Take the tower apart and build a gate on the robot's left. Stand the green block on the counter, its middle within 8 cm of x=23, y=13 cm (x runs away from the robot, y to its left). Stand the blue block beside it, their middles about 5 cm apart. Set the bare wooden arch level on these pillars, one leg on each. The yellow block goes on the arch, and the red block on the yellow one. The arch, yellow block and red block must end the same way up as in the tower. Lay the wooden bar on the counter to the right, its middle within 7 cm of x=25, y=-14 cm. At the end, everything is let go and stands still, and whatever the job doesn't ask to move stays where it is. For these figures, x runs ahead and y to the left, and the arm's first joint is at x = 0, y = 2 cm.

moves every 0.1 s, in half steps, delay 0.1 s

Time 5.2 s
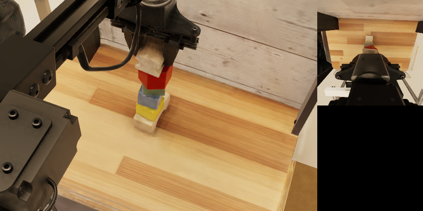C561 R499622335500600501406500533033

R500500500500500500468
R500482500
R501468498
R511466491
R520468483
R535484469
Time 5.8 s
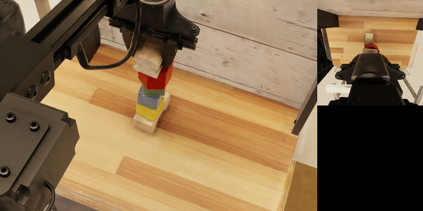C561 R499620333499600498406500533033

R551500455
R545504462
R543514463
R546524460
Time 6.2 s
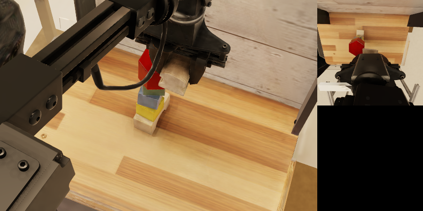C561 R507621327499600499405500533033

R548528454
R547532456
R544538457
R542538458
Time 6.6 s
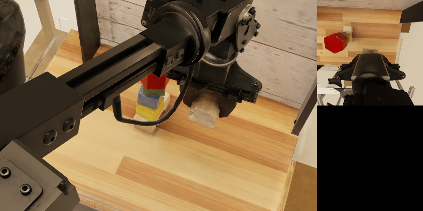C561 R516627319501600501405500532033

R539548462
R534556464
R531558468
R525562472
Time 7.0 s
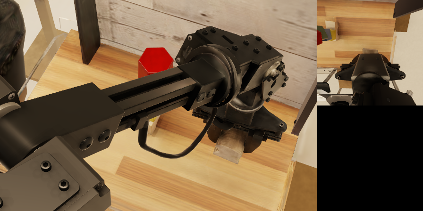C561 R524638312501600501405501533033

R520566477
R515562477
R510554482
R508544488
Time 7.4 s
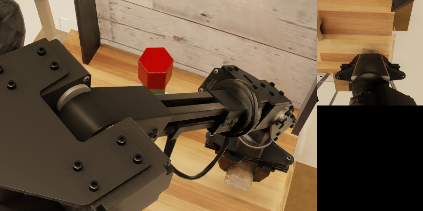C561 R527649309502600501406501533033

R504536493
R504524495
R502520494
R502518494
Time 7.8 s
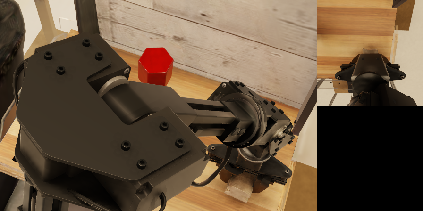C561 R528656308501600501406501533033

R502518494
R504516495
R503510497
R503508497
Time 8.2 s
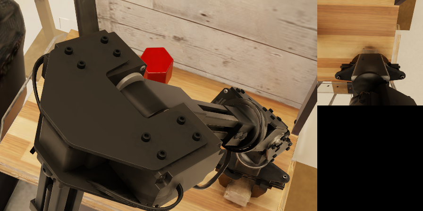C561 R528659308501600500406501533033

R503512497
R503512497
R503506497
R503502497
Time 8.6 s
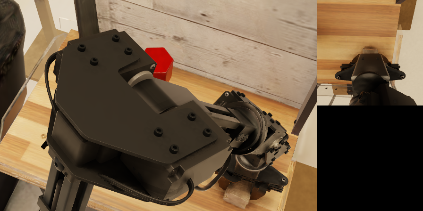C561 R528661308501600500406501534033

hold
R503500497
hold
hold
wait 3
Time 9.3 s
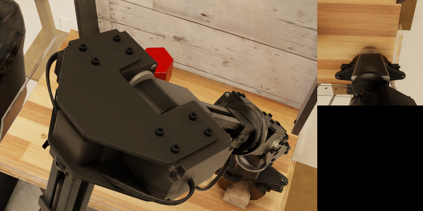C561 R528661308501600500406500533033

R501500498500498500524
R501500498500500500524
R501498498500500500520
R498500501
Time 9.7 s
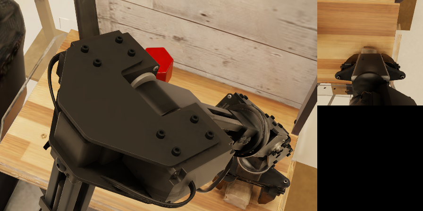C561 R529661307501600500406501533054

hold
hold
R498478499
R499458502
R499430504501502498500
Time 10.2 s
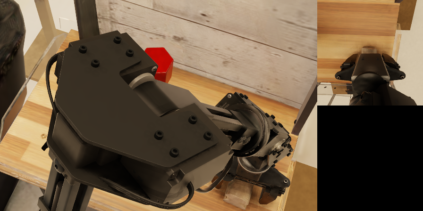C561 R528660307500600500406500533055

R498410508
R492394519503504497500
R484390524503506497500
R473392542504504495500
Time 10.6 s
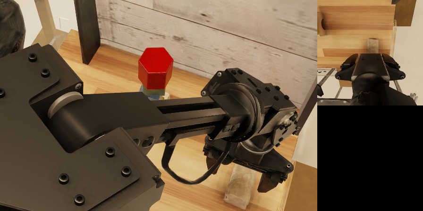C561 R525644307497600499407498536055

R459400550504502495500
R446414561501500496500
R438426567501500496500
R441446563503500497500
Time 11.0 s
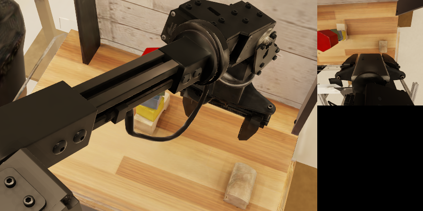C561 R515625319497600499409498540055

R446460554
R452468546501500498500
R470478529
R475490526
